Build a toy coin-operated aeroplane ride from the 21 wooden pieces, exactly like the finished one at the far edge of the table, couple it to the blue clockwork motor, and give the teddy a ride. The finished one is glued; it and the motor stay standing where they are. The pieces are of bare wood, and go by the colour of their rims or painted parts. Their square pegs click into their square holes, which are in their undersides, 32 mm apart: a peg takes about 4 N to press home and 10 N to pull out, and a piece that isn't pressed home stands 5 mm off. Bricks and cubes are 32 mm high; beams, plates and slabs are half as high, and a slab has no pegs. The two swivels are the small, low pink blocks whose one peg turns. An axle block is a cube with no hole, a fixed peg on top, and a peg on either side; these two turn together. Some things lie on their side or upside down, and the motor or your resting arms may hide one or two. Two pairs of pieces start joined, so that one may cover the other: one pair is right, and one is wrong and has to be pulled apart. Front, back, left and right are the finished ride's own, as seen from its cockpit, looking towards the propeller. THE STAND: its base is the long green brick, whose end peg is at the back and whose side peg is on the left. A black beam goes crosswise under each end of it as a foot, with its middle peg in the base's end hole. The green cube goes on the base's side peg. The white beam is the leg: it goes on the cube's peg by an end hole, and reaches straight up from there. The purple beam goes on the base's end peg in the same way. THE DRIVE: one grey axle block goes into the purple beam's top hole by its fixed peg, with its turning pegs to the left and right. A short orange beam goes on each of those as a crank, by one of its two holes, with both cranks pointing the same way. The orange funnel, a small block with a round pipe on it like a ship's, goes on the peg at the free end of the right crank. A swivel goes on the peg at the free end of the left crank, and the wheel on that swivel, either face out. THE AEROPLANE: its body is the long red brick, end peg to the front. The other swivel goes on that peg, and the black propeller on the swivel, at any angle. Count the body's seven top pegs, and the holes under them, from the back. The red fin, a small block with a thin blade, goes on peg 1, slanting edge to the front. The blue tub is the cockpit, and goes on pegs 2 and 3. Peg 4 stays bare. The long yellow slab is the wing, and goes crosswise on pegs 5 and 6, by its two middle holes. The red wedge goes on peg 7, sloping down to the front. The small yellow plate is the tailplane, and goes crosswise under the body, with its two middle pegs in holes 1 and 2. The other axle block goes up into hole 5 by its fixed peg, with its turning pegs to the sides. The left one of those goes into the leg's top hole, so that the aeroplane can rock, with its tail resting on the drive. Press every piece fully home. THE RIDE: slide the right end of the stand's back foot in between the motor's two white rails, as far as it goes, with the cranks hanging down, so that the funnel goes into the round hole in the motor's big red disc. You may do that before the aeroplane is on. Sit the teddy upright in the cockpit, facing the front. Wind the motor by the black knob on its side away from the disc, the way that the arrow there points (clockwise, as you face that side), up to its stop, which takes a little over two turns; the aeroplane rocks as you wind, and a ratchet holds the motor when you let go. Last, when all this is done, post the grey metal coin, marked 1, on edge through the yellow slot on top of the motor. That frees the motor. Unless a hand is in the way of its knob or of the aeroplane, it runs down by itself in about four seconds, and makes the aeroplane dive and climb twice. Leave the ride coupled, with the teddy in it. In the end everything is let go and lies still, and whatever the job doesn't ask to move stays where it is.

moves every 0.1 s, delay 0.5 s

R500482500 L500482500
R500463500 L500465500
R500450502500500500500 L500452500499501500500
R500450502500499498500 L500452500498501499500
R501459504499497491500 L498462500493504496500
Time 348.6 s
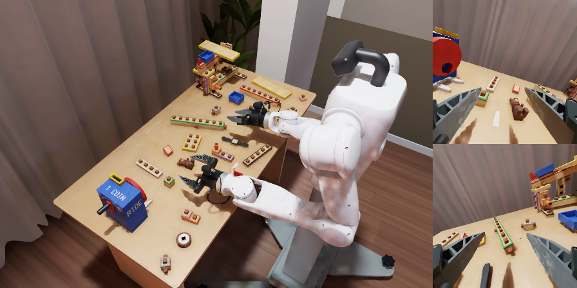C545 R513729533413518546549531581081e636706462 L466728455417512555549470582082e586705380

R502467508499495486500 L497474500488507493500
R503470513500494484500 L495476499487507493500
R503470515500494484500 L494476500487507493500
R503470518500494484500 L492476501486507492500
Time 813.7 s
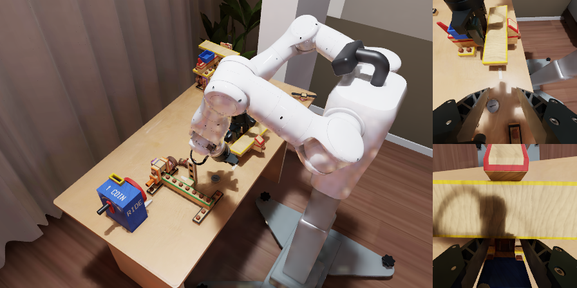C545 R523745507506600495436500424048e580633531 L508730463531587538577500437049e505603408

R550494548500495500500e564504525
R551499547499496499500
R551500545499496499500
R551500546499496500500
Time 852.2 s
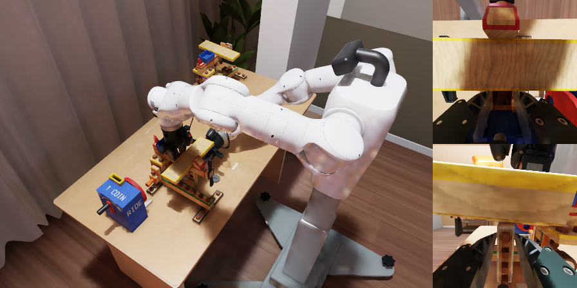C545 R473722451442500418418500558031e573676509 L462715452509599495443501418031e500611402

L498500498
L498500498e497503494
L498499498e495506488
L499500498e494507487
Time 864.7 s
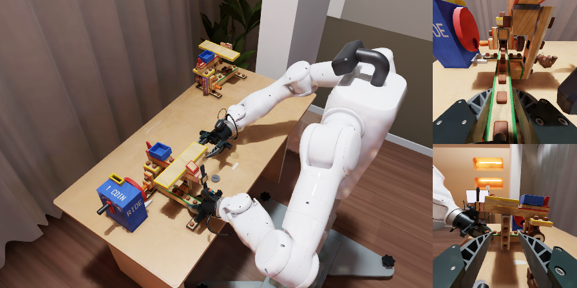C545 R481722463442500418418500558049e580674519 L471746426429550549557500582031e534666333

hold
hold
L499500497
L497500494
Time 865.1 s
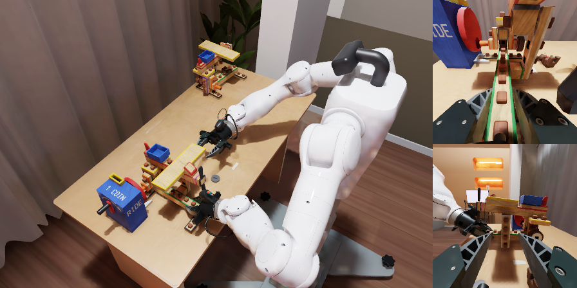C545 R481722463442500418418500558049e580674519 L470746424429550549557500582031e534665333

L495500491
L494500491
L496500494
L496500495
L496500494
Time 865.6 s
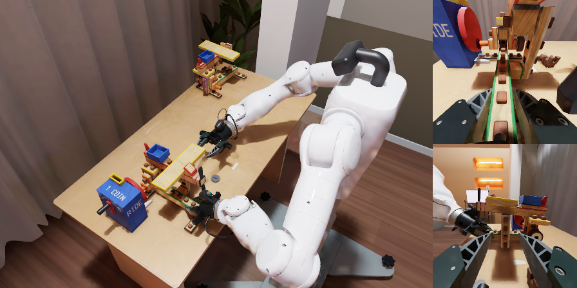C545 R481722463442500418418500558049e580674519 L469746424429550549557500582031e534665332

L495500493
L495500493
L495500493
L496500495
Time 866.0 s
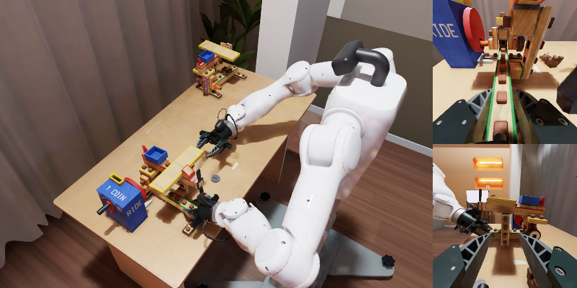C545 R481722463442500418418500558049e580674519 L468746421429550550557500582031e533662332

L498500497
L499500498500498500490
L499500498e504504499
L498500498
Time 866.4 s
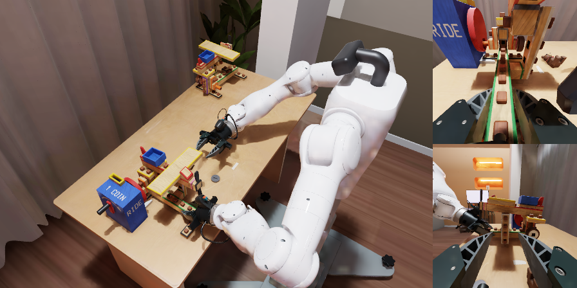C545 R481722463442500418418500558049e580674519 L466746419429550550557500582031e533661332

L498501498
L499501499500501500490
hold
hold
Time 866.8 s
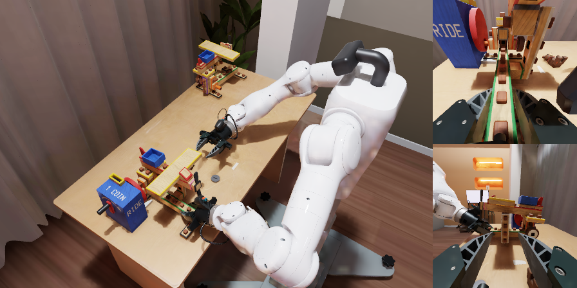C545 R481722463442500418418500558049e580674519 L466746418429550549557500582031e533660331

hold
hold
L500501499
L499501499
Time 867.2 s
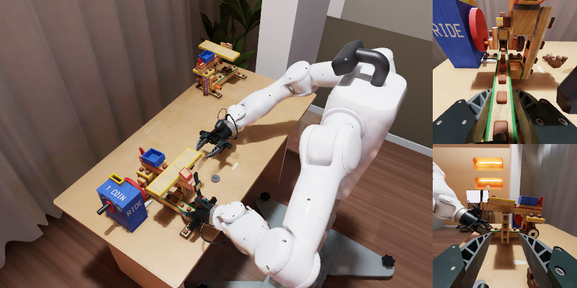C545 R481722463442500418418500558049e580674519 L466746418429550550557500582031e533661331

L499501499500500500519
L499501499500500500519
L500501499500500500516
L504502501
L504502501
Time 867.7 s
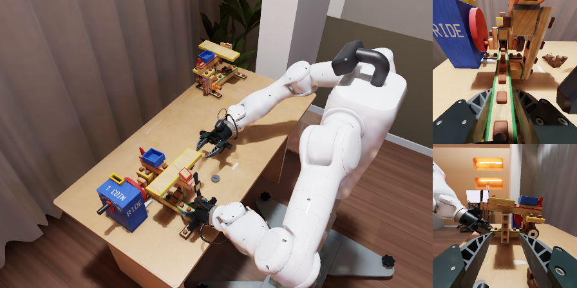C545 R481722463442500418418500558049e580674519 L466746418429550550558500582031e533661331

L503502501
L503502501
L508496496
L514492492
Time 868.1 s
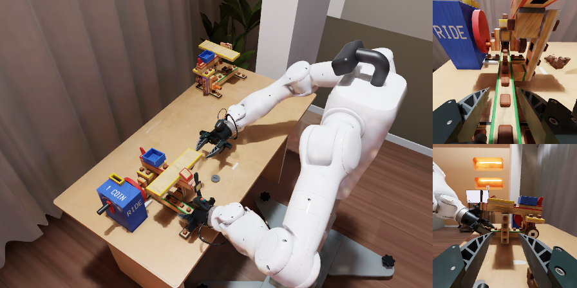C545 R481722463442500418418500558049e580674519 L464746418428549549557500582048e533661331

L516490489
L517490489
L510494493
L504499498
hold
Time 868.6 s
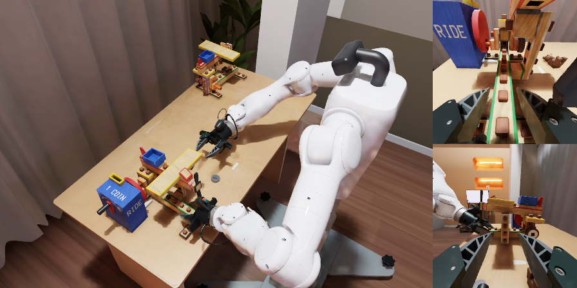C545 R481722463442500418418500558049e580674519 L467745417429549550557499582048e532658331

hold
hold
hold
hold
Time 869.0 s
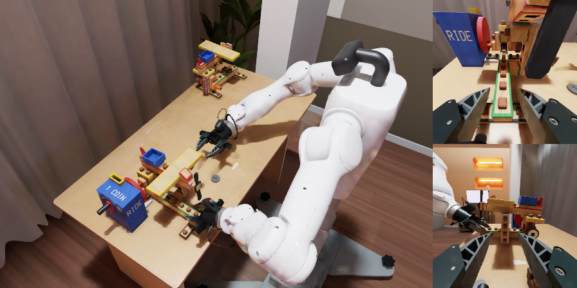C545 R481722463442500418418500558049e580674519 L472742414429550550557500582048e529650331

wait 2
R508497515502505494500 L506495496
R516493531504511488500 L512490491
R526488551507515484500 L523481486499501498500
R531485559508517481500 L531475482498501497500
R533483563508519480500 L532479492491501489500
R533482562508520480500e564463527 L528485501487499482500
R533482561508519480500e562469517 L520482514488500482506
R531480561508519481500 L516485514488499482506
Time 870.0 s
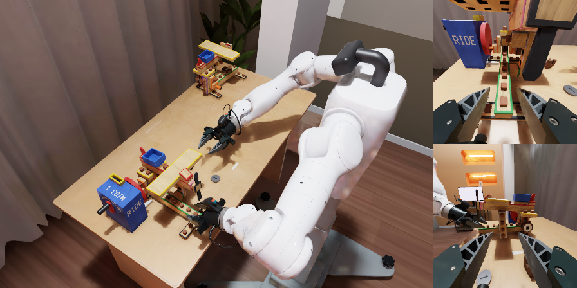C545 R485721470435510425425508566049e589666529 L474738411428548550556499583048e524642334

R530479562509520481500 L514484519489499483500e505459523
R530479561509520481500 L513483522490499484500e506468518
R530479561508519481500 L515483528490501483500
R529480561508519481500 L517481534490501483500
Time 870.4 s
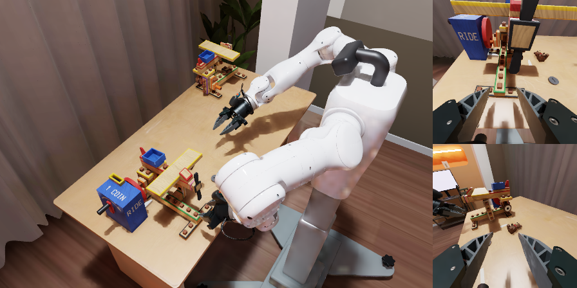C545 R498718494426541447450519584049e611650543 L486731408437567540554499584049e512617348

R528480560509519482500e516492498 L510480549492503488500
R528480559509519482500e508494499 L505482561495506492500
R524483550507516484500 L501486565496508493500
R519486543506513487500 L498488563496508494500
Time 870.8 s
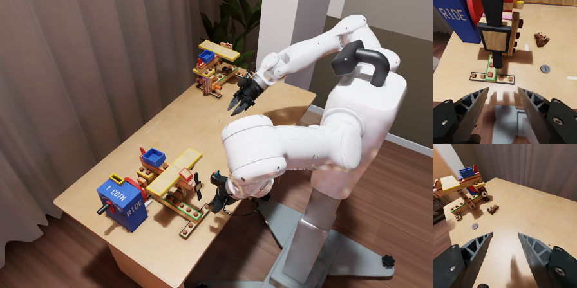C545 R512713518432568473481519596049e629640545 L494727413459588524550500586053e512603358

R513489531505509491500 L493490563497508496500
R510492524504507493500 L490491563497508496500e487510548
R505495513502504496500 L485492562496507495500e487518544
R500498505e497490500 L482493562497506495500
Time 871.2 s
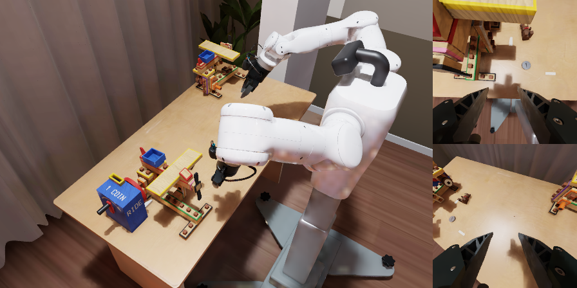C545 R525707541451587498512509599049e635636544 L499720432477596514554500584053e509601368

Re498489500 L470500553496501494500
R500499502 L460506544495497493500e492534543
R499498502 L455523528496488494500e485556527
L460538517497480493500
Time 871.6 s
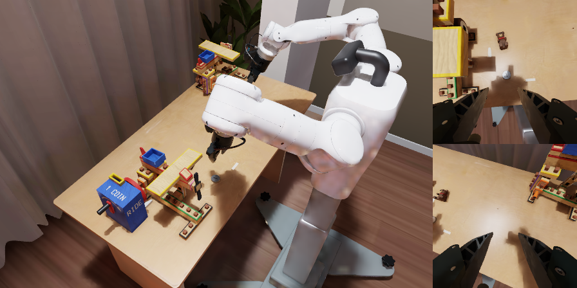C545 R531704553463593509525501597049e633633545 L497716456486598510563501577053e504602389

L464549505496481493500
Re498489499 L464552502498484495500
Re498488499 L471540497498491498500e503547514
R500498501 L478528494499497499500e502538504
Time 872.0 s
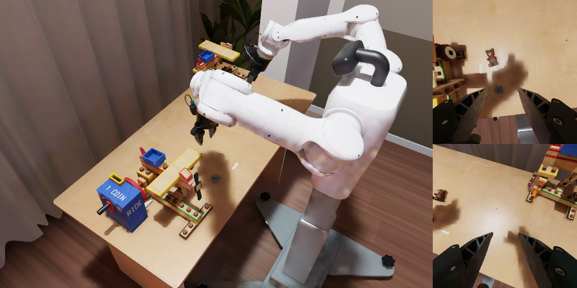C545 R531704554464593509526500597049e632631545 L484716476494600503563501577053e500613406

L492515498
L498506499
hold
hold
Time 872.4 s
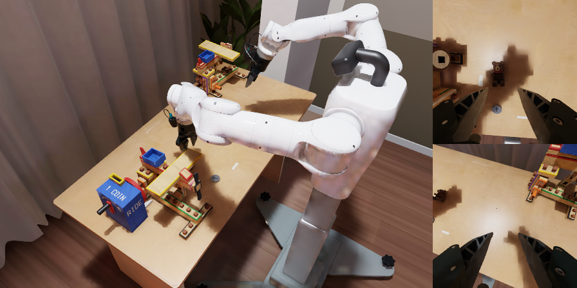C545 R531704554464593509526500597049e632629544 L468733478500600498545501589053e498636414

hold
hold
hold
hold
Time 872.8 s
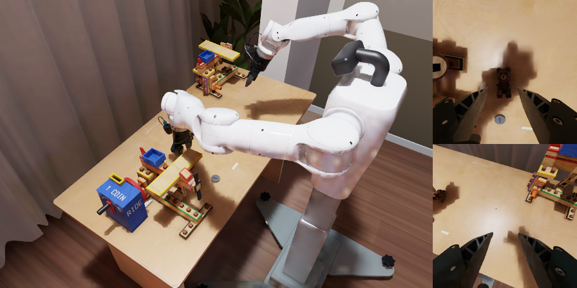C545 R531703554464593510526500597049e632628544 L465738477502600498543501590053e498644414

L501512500500501501500
L502523499500503502500
L503527497
L501523497e504521501
